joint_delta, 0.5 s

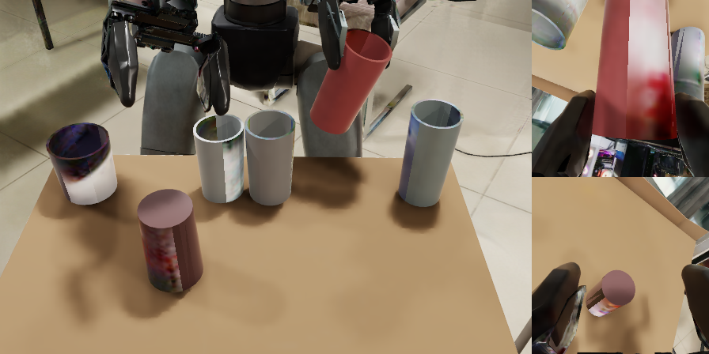R joints -35 -35 35 -11 48 52 -33, 391 -106 106, 87 8 -49, 31 -85 42, 71. L joints -53 54 -86 -36 71 26 -79, 272 81 75, 63 -1 -78, -29 92 -25, 55. Camera 806 -57 374, -75 5 -66, 8 100 -1

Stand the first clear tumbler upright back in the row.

R488589384648564543498501 L425443433589582380487460
